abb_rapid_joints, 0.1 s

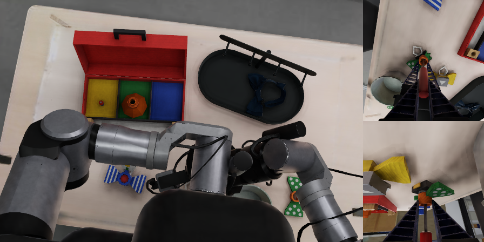R joints -19 -24 32 -75 -70 67 -5, 217 -33 41, -17 59 -79, -96 -28 0, 27. L joints -57 16 -74 -97 50 90 -114, 218 -30 128, -4 6 -100, 92 40 -2, 18. Camera 137 10 1222, 18 2 -98, 14 -99 0
T_ROB_R: MoveAbsJ [-18.6,-23.9,32.3,-74.5,-69.7,67.1,-4.9], vmax, fine, tool0;
T_ROB_R: g_MoveTo 26.5;
T_ROB_L: MoveAbsJ [-57.1,16.3,-73.7,-96.8,49.6,89.9,-113.7], vmax, fine, tool0;
T_ROB_L: g_MoveTo 17.9;

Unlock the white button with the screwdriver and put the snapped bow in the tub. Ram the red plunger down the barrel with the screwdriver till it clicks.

T_ROB_R: MoveAbsJ [-18.2,-24.8,32.2,-77.6,-69.6,68.1,-2.9], vmax, fine, tool0;
T_ROB_R: g_MoveTo 0.0;
T_ROB_L: MoveAbsJ [-57.3,16.4,-73.9,-96.8,49.9,89.7,-113.8], vmax, fine, tool0;
T_ROB_L: g_MoveTo 0.0;
